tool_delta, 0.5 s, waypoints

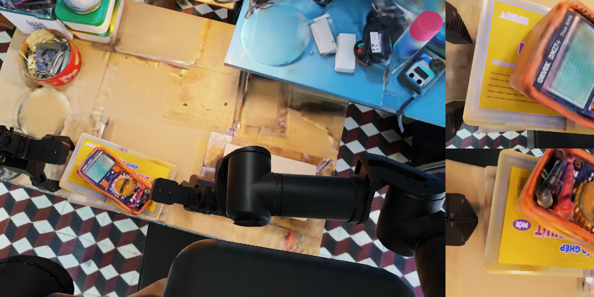R -107 892 47, -41 91 9, 20 0 98, 0. L -399 862 112, 14 99 -3, -19 0 -98, 80. Camera 921, 0 98 18, 100 0 0

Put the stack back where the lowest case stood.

R505499509500500500500 L504500511500500500495
